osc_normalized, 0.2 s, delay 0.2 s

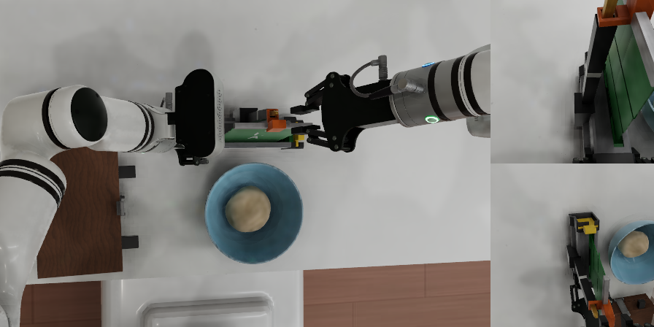R 353 -8 229, -11 50 -86, -99 -3 10, 18. L 341 84 45, 0 -54 -84, -100 -2 1, 44. Camera 303 205 854, 0 -22 -98, 1 -98 22

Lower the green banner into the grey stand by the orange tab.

[-0.008, 0.022, -0.036, 0.000, 0.000, 0.000, 0.41, 0.000, 0.000, 0.000, 0.000, 0.000, 0.000, 1.00]
